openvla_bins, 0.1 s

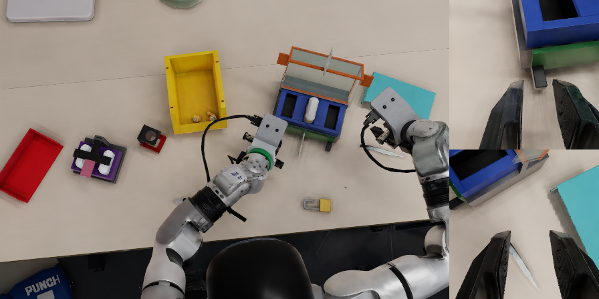R 321 -53 878, -21 -22 95, 75 -66 1, 32. L 106 -33 943, 33 -49 81, 90 42 -12, 23. Camera 930, 0 -26 -96

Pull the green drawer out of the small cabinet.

130 133 132 120 128 115 103 128 128 128 128 128 128 75
